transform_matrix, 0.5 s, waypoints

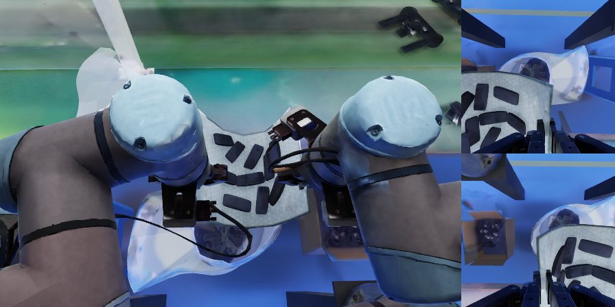R 252 -151 200, 14 0 -99, 0 100 0, 8. L 253 59 200, 14 0 -99, 0 100 0, 9. Camera 75 -2 727, 41 -2 -91, -2 -100 1
right matrix: -0.990 -0.003 0.139 0.252 -0.004 1.000 -0.001 -0.151 -0.139 -0.002 -0.990 0.200; gripper: 0.008
left matrix: -0.990 -0.004 0.138 0.253 -0.005 1.000 -0.003 0.059 -0.138 -0.004 -0.990 0.200; gripper: 0.009

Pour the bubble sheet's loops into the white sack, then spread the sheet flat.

right matrix: -0.996 -0.004 0.086 0.210 -0.004 1.000 -0.003 -0.149 -0.086 -0.004 -0.996 0.196; gripper: 0.000
left matrix: -0.996 -0.004 0.085 0.212 -0.003 1.000 0.004 0.060 -0.085 0.003 -0.996 0.197; gripper: 0.000
